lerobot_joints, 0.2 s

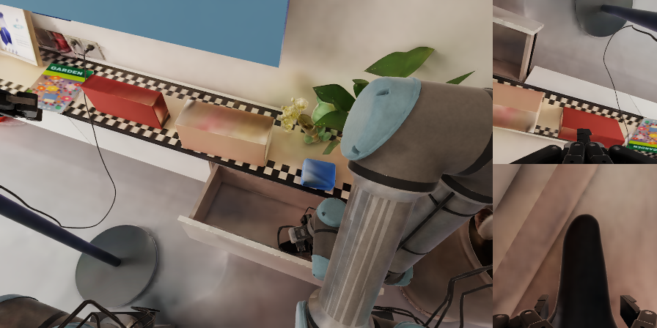R joints 79 -51 155 -194 -90 68, 293 -227 106, 0 0 -100, 98 18 0, 80. L joints 73 -126 112 -104 -81 -15, 378 371 677, 49 2 -87, 0 100 2, 0. Camera 66 -3 1018, 52 -1 -85, 0 -100 1
{"right_j1.pos": 78.6, "right_j2.pos": -50.8, "right_j3.pos": 154.8, "right_j4.pos": -194.0, "right_j5.pos": -89.8, "right_j6.pos": 68.4, "right_grip.pos": 91, "left_j1.pos": 72.8, "left_j2.pos": -126.2, "left_j3.pos": 112.0, "left_j4.pos": -103.6, "left_j5.pos": -80.9, "left_j6.pos": -14.5, "left_grip.pos": 0}

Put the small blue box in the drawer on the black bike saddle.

{"right_j1.pos": 78.5, "right_j2.pos": -53.8, "right_j3.pos": 155.3, "right_j4.pos": -191.4, "right_j5.pos": -89.8, "right_j6.pos": 68.4, "right_grip.pos": 92, "left_j1.pos": 72.8, "left_j2.pos": -126.2, "left_j3.pos": 112.0, "left_j4.pos": -103.6, "left_j5.pos": -80.9, "left_j6.pos": -14.5, "left_grip.pos": 0}
